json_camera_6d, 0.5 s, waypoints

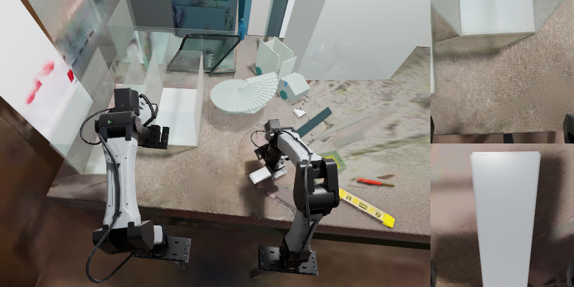R 222 102 995, -2 53 85, 47 76 -46, 98. L -208 -16 759, 5 10 99, 99 9 -6, 98. Camera 937, 2 -54 -84
{"right": {"position": [0.222, 0.102, 0.995], "rotation": [0.884, -0.389, 0.259, 0.468, 0.756, -0.458], "gripper": 0.098}, "left": {"position": [-0.208, -0.016, 0.759], "rotation": [0.090, -0.992, 0.093, 0.995, 0.085, -0.057], "gripper": 0.098}}

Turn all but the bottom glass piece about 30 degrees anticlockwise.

{"right": {"position": [0.222, 0.116, 1.013], "rotation": [0.886, -0.381, 0.263, 0.463, 0.751, -0.471], "gripper": 0.090}, "left": {"position": [-0.208, -0.016, 0.759], "rotation": [0.090, -0.992, 0.092, 0.995, 0.085, -0.057], "gripper": 0.098}}
